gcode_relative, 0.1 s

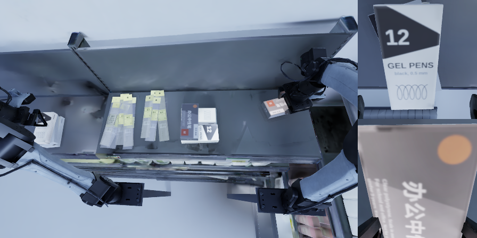R 350 -340 49, 9 5 -100, -96 -26 -10, 62. L 239 656 115, -2 -2 -100, 3 -100 1, 97. Camera 11 -2 710, 38 11 -92, 4 -99 -10

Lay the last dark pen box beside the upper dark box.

T1 G91 G1 X0.0 Y0.0 Z0.0 A0.0 B0.2 C0.0 S30.3
T2 G91 G1 X0.0 Y0.0 Z0.0 A0.0 B0.0 C0.0 S97.6
